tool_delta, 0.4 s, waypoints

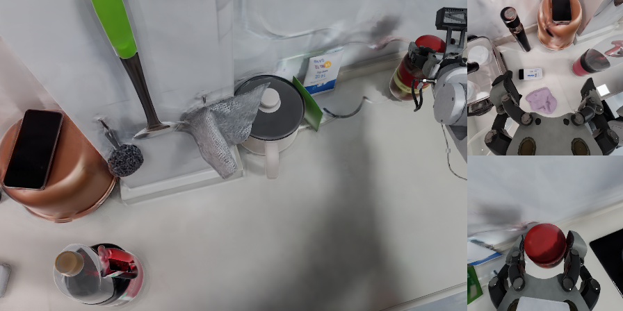R 452 692 569, 9 43 90, 100 -1 -9, 78. L -472 563 -11, 8 60 80, 99 1 -11, 121. Camera 866, 0 92 39, 100 0 0

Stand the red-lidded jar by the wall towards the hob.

R511511519495502504459
